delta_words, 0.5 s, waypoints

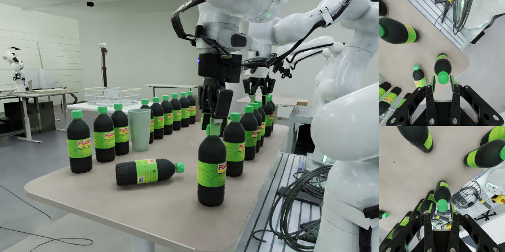R 281 129 1038, 1 100 -5, 94 0 34, 48. L 51 131 570, -4 100 -1, 29 0 -96, 46. Camera 315, 0 22 98, 100 -1 0

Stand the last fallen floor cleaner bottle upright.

R left 9 up 43 away 14 tipnear 1 ccw 9 tipright 1 open 8 L left 4 up 39 away 6 tipaway 0 open 10
